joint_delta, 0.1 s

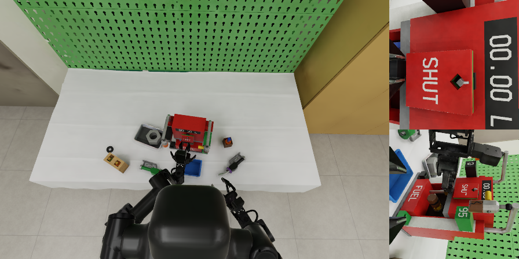R joints 62 -34 4 -137 -11 -10 6, 250 -135 206, 81 56 -17, 57 -82 0, 54. L joints 3 21 -39 -122 25 28 44, 465 46 186, 96 -10 -27, -10 -99 0, 22. Camera 70 -6 1249, 42 0 -91, 5 -100 2

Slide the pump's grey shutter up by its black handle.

R500500500500500500500499 L499500501497499500500493
